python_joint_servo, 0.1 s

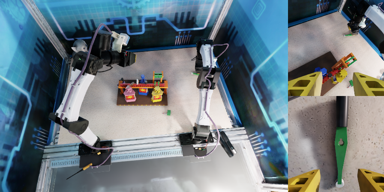R joints -12 150 145 -87 13 98, 475 -440 56, -7 -22 -97, -95 32 0, 42. L joints -32 95 124 -65 20 -11, 322 36 423, 47 -69 -55, -63 -70 33, 33. Camera -185 9 982, 46 -2 -89, -9 -100 -2
right.servo_j([-0.202, 2.622, 2.538, -1.518, 0.232, 1.712])
right.gripper.move(0.042)
left.servo_j([-0.558, 1.656, 2.165, -1.130, 0.342, -0.184])
left.gripper.move(0.033)

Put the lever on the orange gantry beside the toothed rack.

right.servo_j([-0.216, 2.630, 2.534, -1.523, 0.297, 1.727])
left.servo_j([-0.558, 1.656, 2.166, -1.130, 0.342, -0.184])
left.gripper.move(0.034)
